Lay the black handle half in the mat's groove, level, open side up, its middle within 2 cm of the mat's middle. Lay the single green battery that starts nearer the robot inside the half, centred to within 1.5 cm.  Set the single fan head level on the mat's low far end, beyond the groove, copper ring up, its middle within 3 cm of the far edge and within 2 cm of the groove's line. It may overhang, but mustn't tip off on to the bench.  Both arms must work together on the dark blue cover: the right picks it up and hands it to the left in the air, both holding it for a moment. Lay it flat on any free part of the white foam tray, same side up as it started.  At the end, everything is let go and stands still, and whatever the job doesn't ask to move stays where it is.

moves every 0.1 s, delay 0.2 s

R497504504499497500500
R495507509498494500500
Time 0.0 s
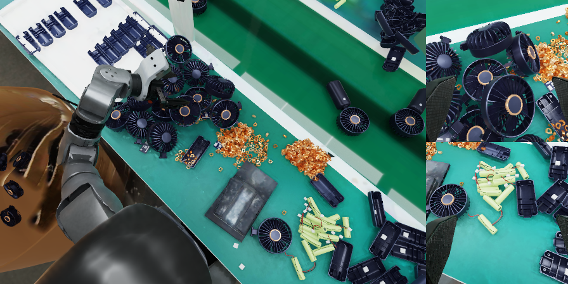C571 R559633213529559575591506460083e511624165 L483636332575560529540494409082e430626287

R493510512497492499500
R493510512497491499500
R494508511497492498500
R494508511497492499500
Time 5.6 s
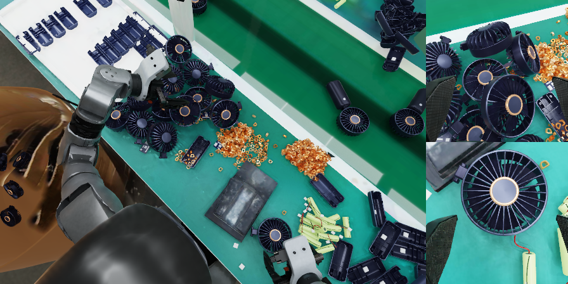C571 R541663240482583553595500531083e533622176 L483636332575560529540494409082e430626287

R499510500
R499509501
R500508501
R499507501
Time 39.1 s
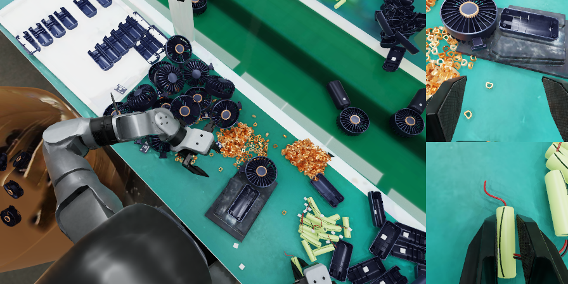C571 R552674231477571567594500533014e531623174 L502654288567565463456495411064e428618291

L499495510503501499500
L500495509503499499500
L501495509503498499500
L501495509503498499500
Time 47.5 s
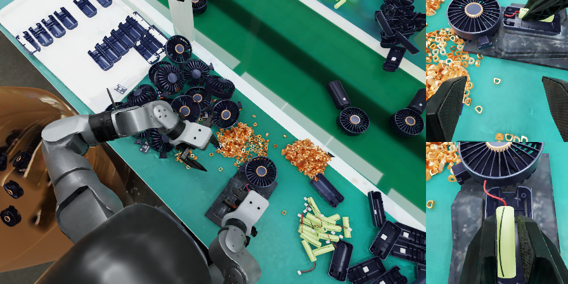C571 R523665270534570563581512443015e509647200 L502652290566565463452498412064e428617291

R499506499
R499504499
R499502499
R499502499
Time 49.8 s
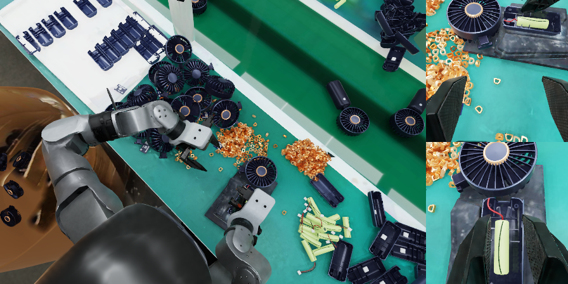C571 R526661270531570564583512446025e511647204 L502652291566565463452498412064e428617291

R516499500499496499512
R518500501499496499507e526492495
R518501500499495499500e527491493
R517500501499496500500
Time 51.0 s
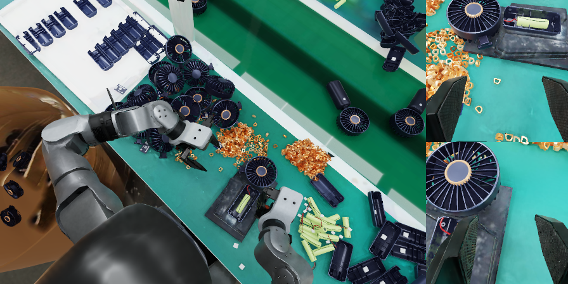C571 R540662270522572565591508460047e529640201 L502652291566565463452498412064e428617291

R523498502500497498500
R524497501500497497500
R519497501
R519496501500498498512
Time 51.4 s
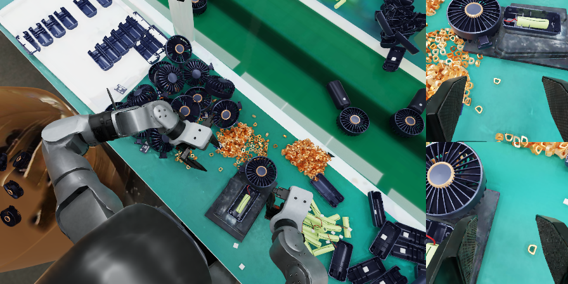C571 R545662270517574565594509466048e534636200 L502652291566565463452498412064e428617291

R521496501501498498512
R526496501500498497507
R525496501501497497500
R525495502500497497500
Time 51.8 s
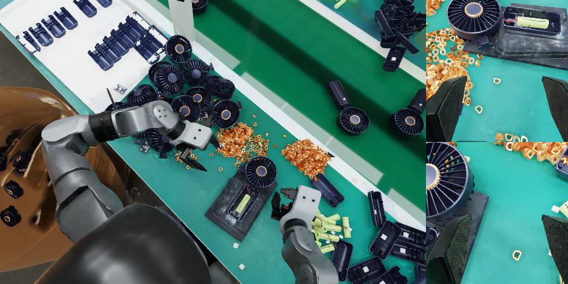C571 R549663270514574565595508470059e538632200 L502652291566565463452498412064e428617291

R526495501500497496500
R526495502501497497500
R522495501501499497500
R522494501501499497512
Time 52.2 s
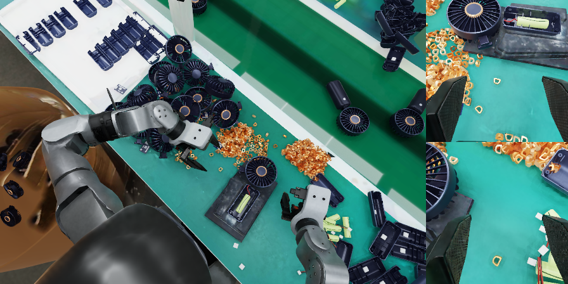C571 R555664270511575565597507476059e541628200 L502652291566565463452498412064e428617291

R523493502501498496512
R527493501501498496507
R528493501501497496500
R528493501501497496500
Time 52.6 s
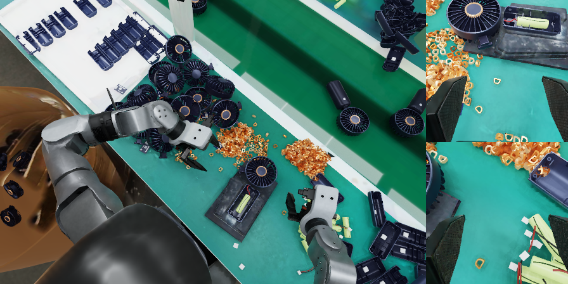C571 R559664270508575565598507480070e544625200 L502652291566565463452498412064e428617291

R528493501501497496500
R527493501501498496500
R524492500501499496500
R522491500501499496512
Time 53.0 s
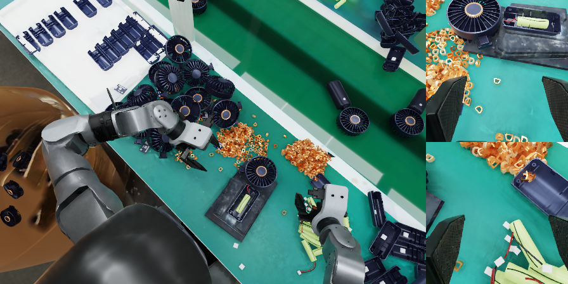C571 R565665271505576565599506486070e546622202 L502652291566565463452498412064e428617291

R522491501501499496512
R523490501501499496507
R522491501501500496500
R520491501501500496500
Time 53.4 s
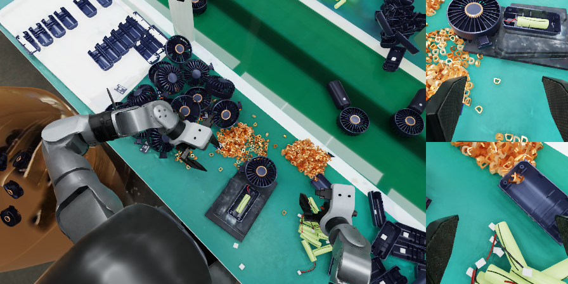C571 R569665271503576565599505489081e547620204 L502652291566565463452498412064e428617291

R519491501502500496500
R517490502502499497500
R516490502502499497500
R516490502502500497500
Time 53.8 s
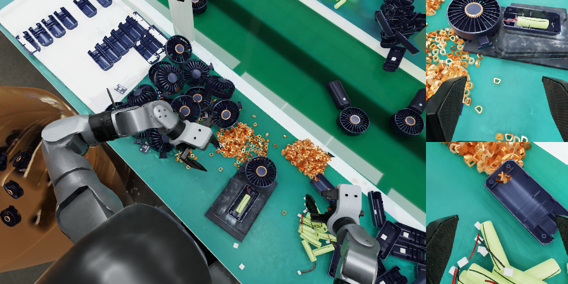C571 R572665270502577564600504491081e548619205 L502652291566565463452498412064e428617291

R515490502502500497500
R515490503502500497500
R515490503502500497500
R515490502502500497500
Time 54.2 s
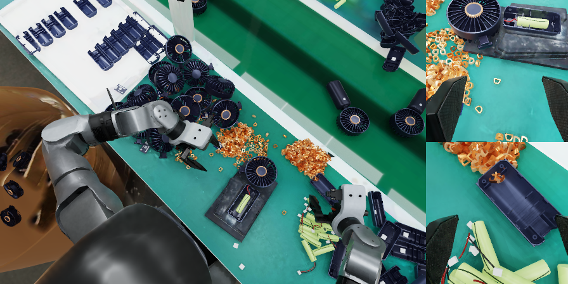C571 R574665270501577564600504494081e548618207 L502652291566565463452498412064e428617291

R515490502502500497500
R515490502502500496500
R514490502502500497500
R515489502502500497500
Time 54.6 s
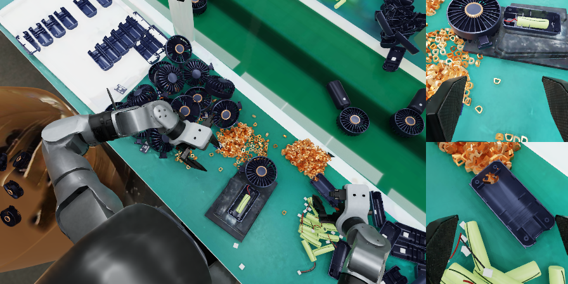C571 R576666270500577564600504495081e548618209 L502652291566565463452498412064e428617291

R514489503502500497500
R512490502502500497500
R510490502502501497500
R509490502502501497500
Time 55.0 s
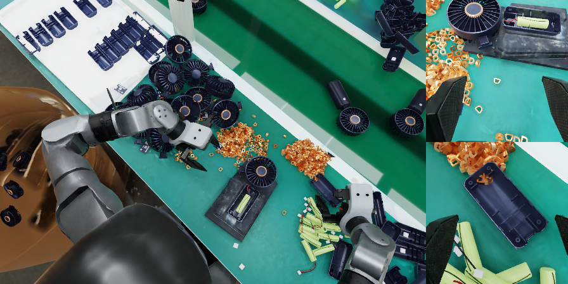C571 R578665270500577564600503497081e548617210 L502652291566565463452498412064e428617291

R508489503502501497500
R508489503502501497500
R507491502502501498500
R505494501
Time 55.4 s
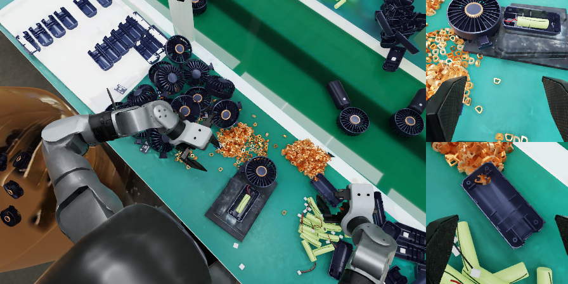C571 R579665271500577564600502497081e548617211 L502652291566565463452498412064e428617291

R504496500
R502498500
hold
hold
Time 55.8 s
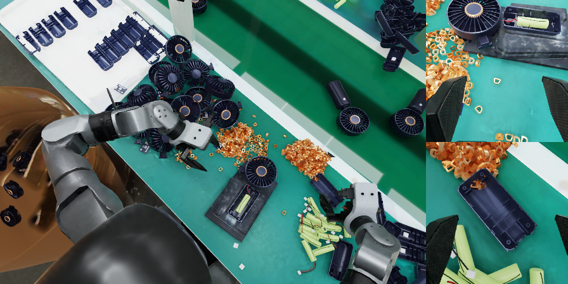C571 R580663271502576565600501496081e549616211 L502652291566565463452498412064e428617291

hold
R501504501499501500500
R501508503498501500500
R500511504
R499512504497500500500
R499510502497500500500
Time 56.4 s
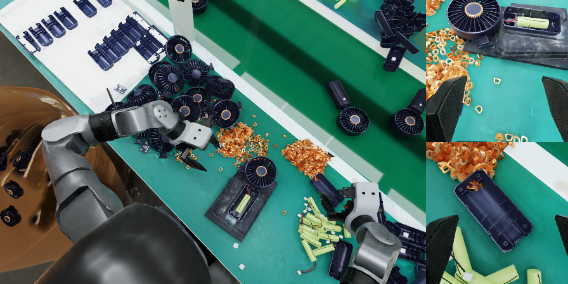C571 R581664272503577564600501495081e549616212 L502652291566565463452498412064e428617291

R499510501
R498510500
R497510501
R498508501
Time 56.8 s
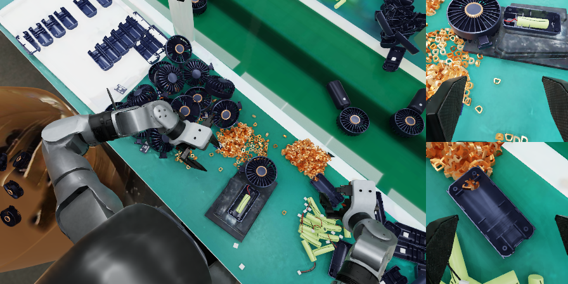C571 R581667272503578563600500494081e548617215 L502652291566565463452498412064e428617291

R497507501
R497507500
R497507501
R497509501
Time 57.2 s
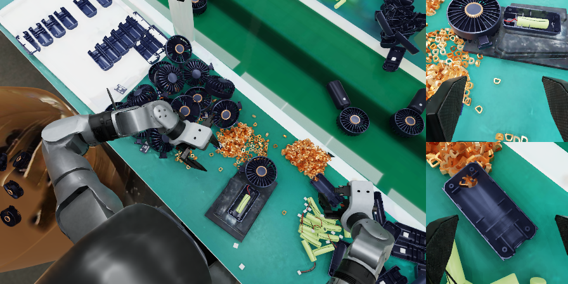C571 R582669272503578563600500494081e547618216 L502652291566565463452498412064e428617291

R497509500
R497507500
R497507500
R497508500
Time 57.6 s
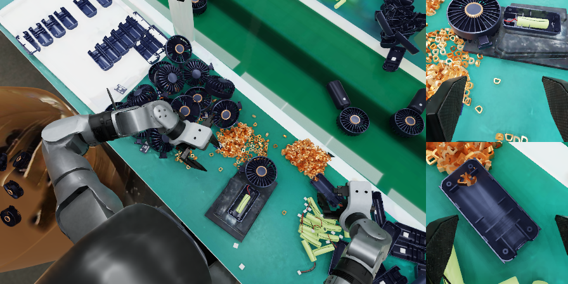C571 R582670272503578563600500494081e547618217 L502652291566565463452498412064e428617291

R497509500
R497509500
R497508501
R497506501
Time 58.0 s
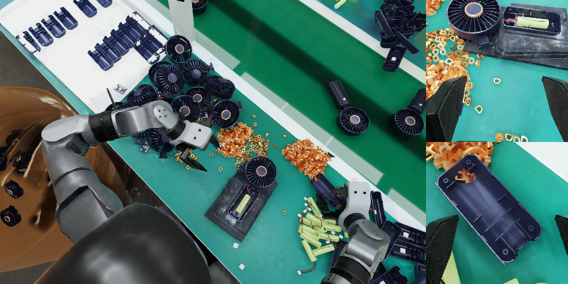C571 R582672272503578563600501494081e546619218 L502652291566565463452498412064e428617291

R497504501
R497503501
R496502501
R496503501
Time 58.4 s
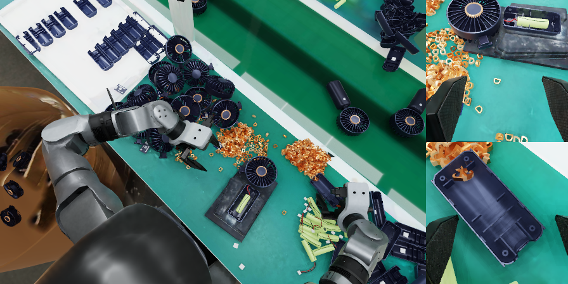C571 R582673272504578563600500494081e546619219 L502652291566565463452498412064e428617291

R497502501
R498503499
R499502499
hold
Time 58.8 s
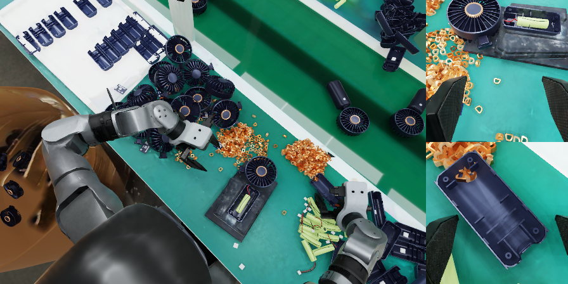C571 R581673272503578562600500495081e546619219 L502652291566565463452498412064e428617291

hold
hold
R499500500500500500460
R499500500500500500460
R500500500500500500460
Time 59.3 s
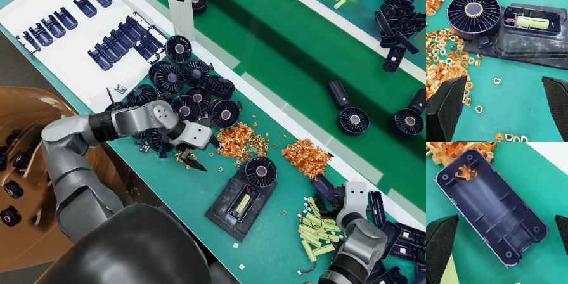C571 R581674272503578562600500495075e546619219 L502652291566565463452498412064e428617291

R501500499500500500460
R501500499500500500460
R501500500500500500460
hold
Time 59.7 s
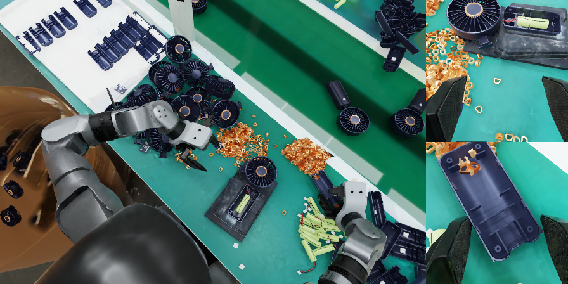C571 R581674272503578562600500496056e546620219 L502652291566565463452498412064e428617291

hold
hold
hold
R499490500
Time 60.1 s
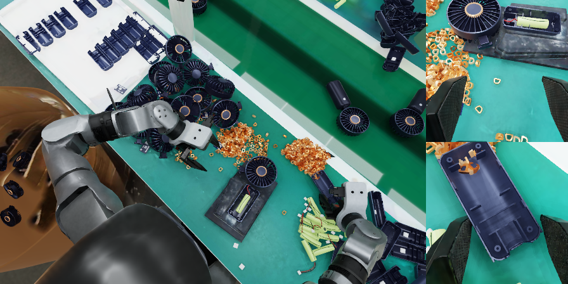C571 R581674272502578562600501495055e546619219 L502652291566565463452498412064e428617291

R499481500
R492473502
R486473504
R488482503
R492490504
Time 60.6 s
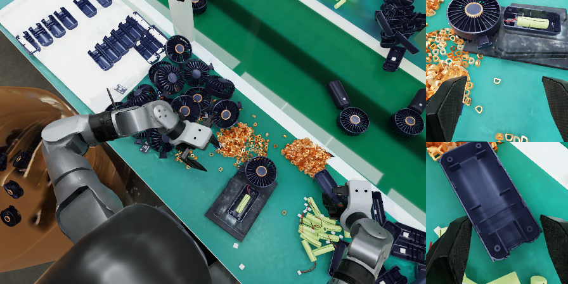C571 R581668272503579561600499496055e548618215 L502652291566565463452498412064e428617291

R498497501
R501497500
R501497499
R502498499
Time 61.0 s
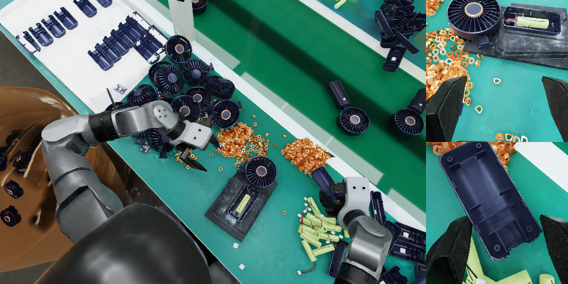C571 R578665273502579561600500497055e548617212 L502652291566565463452498412064e428617291

R501498500
hold
hold
hold
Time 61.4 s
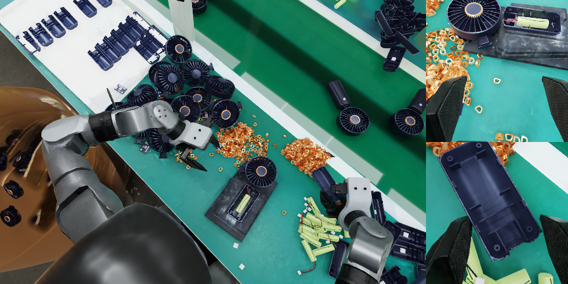C571 R578664273503579562600500496055e549617212 L502652291566565463452498412064e428617291

hold
R481487502500494500490
R463474505500487500490
R460475506500486500490
R468485506500489501490
R478493504500493501490
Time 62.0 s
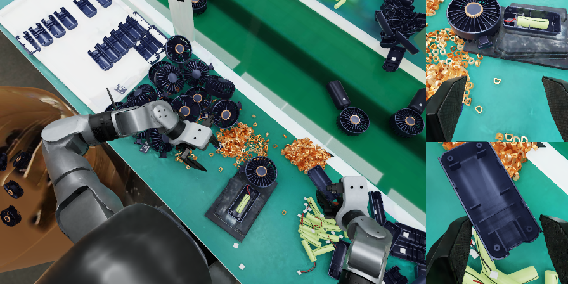C571 R572659273498579562600500504055e549615209 L502652291566565463452498412064e428617291

R482495502500494500490
R483495502500494500490
R483495502500494500490
R483495502500495500490
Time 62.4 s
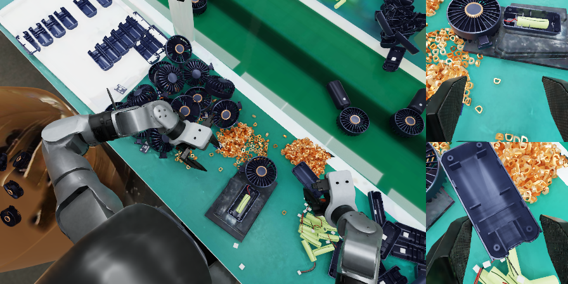C571 R564656275491578561599500514055e550614208 L502652291566565463452498412064e428617291

R485496502500496500490
R485497502500495500490
R485498502500495500490
R483499502500495500490
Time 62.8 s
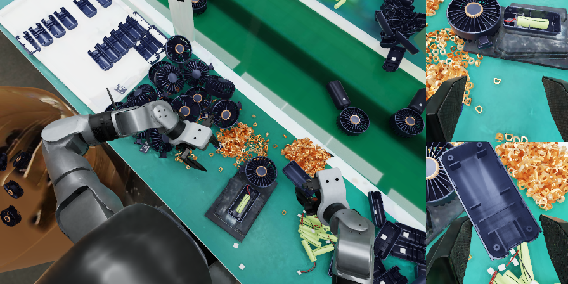C571 R558655275487578561598501520055e550614207 L502652291566565463452498412064e428617291

R482500502500495500490
R481500502500494500490
R480500503500494500490
R480501503500494500490
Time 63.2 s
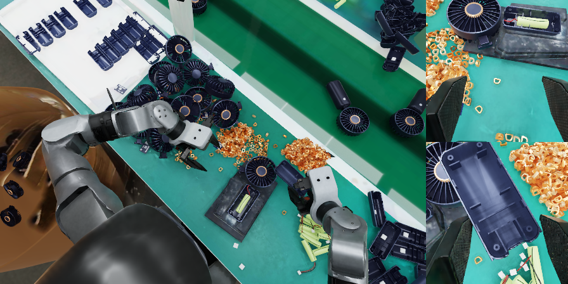C571 R553654276484578560597500525054e549614207 L502652291566565463452498412064e428617291

R482501503500495501490
R483500502500495501490
R482500502499494501490
R480500502499494500490
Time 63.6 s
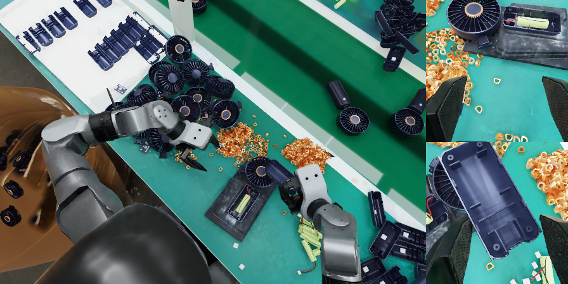C571 R547654277481578559595500531054e549615208 L502652291566565463452498412064e428617291

R480500503500494500490e497507506
R480499503501494500490
R482498504501494499490
R485498503500495499490
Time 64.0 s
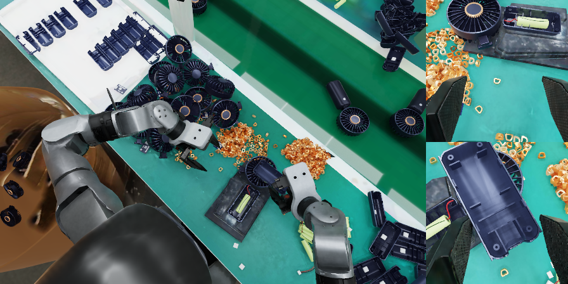C571 R541654277475578557593502537054e549616209 L502652291566565463452498412064e428617291

R485499503500495499490
R486499503500495499490
R486499503500495499490
R487499503501495500490
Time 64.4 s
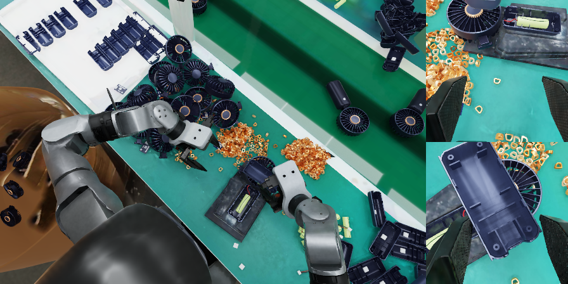C571 R535654278472578556590502543054e548617211 L502652291566565463452498412064e428617291

R487500502501496500490
R488499502501496500490
R488500502500497500490
R491500501500497500490
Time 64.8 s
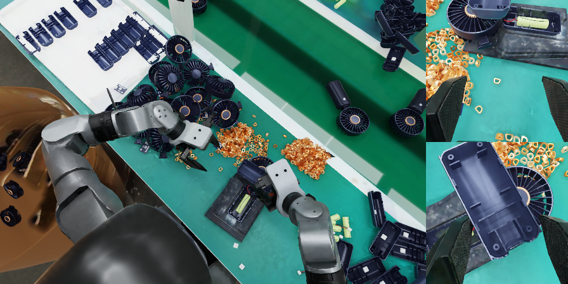C571 R532654278470578555588501547054e548618212 L502652291566565463452498412064e428617291

R491499502
R492499502500497499490
R492499503
R492499502500497500490
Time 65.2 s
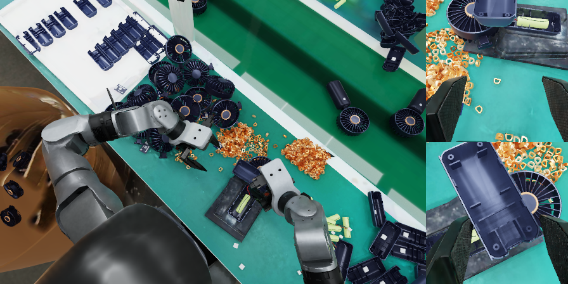C571 R529654279469578554587501549054e548618213 L502652291566565463452498412064e428617291

R492500502
R492499502501497500490
R491499502501497500490
R492499502500497500490
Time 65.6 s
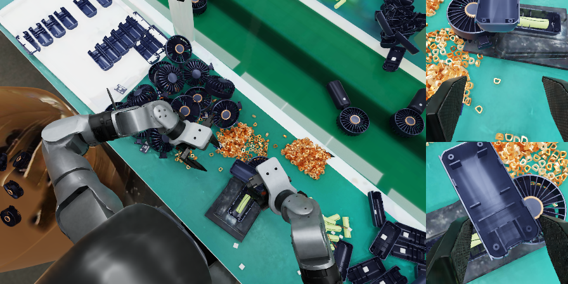C571 R528654279468578553586501551054e548618214 L502652291566565463452498412064e428617291

R491499502
R492499502500497500490
R492499501
R494499501
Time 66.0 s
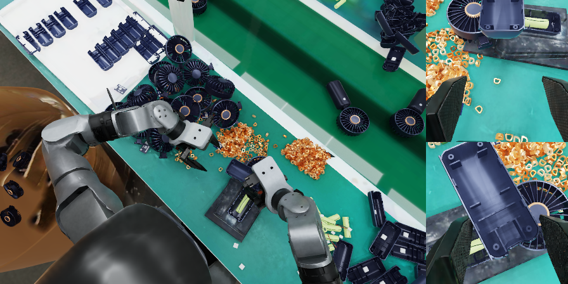C571 R525654279467578552585501553054e547619215 L502652291566565463452498412064e428617291

R495499501
R497499501
R497499502
R497499502
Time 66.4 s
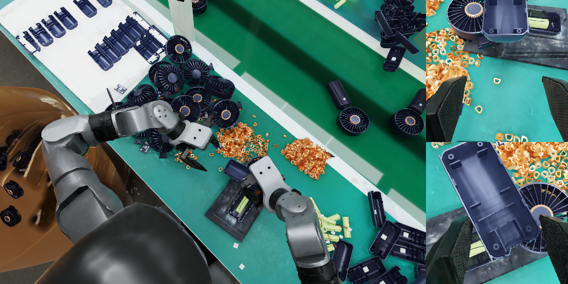C571 R524654279466578552584501554054e547619215 L502652291566565463452498412064e428617291

R497499502
hold
hold
hold
hold
